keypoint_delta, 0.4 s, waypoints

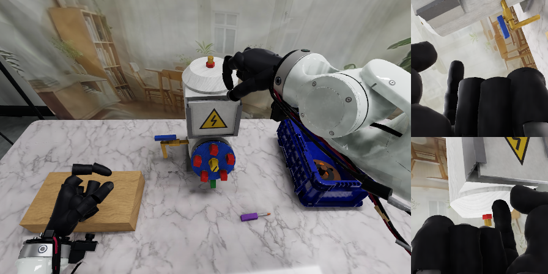R 47 259 384, -71 70 10, -4 10 -99, 9, tips -8 -149 191, 0 -156 182, -30 -138 95, -13 -136 83, 2 -128 80. L -211 392 240, 86 -24 45, -41 19 89, 24, tips -32 151 185, -21 172 180, -29 139 86, -18 136 76, 1 130 70. Camera 624, 0 73 68, 100 0 0

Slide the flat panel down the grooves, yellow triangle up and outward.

R565467479505501519502504488t495506504i497494505m500500500l500500500 L500500500498501504502499496t500500500i500500500l500500500
